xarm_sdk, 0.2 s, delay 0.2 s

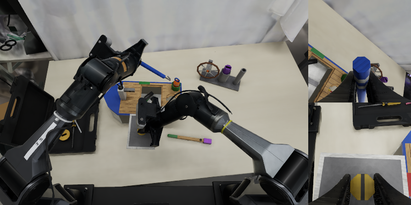R 218 32 244, -1 63 -78, 100 -3 -3, 26. L 389 42 387, 69 -29 -66, 36 -65 67, 13. Camera 0 -11 866, 45 0 -90, -3 -100 -1
right.set_servo_cartesian([218.5, 32.1, 244.5, -177.5, -38.9, 87.0])
right.set_gripper_position(218)
left.set_servo_cartesian([389.0, 42.5, 386.6, 134.8, -20.2, 48.0])
left.set_gripper_position(107)

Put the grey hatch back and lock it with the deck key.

right.set_servo_cartesian([288.6, -2.5, 276.6, -180.5, -38.7, 84.3])
right.set_gripper_position(0)
left.set_servo_cartesian([391.8, 139.9, 355.1, 125.5, 13.2, 72.5])
left.set_gripper_position(0)
